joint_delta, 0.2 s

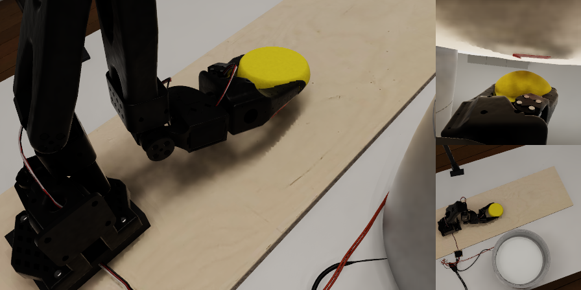R joints 105 33 67 -88 99, 240 -58 48, 94 -25 -21, 23 97 -10, 67. Camera -3 -249 311, 39 52 -76, 71 -70 -11

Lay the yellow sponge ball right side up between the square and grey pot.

R498498500502494468
